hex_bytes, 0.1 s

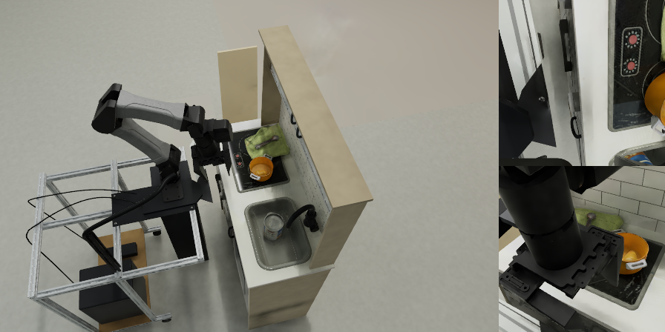R -104 1053 687, 18 98 2, 97 -19 17, 74. Camera 1135, 0 82 57, 100 0 0

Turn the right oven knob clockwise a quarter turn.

800800800800800800022
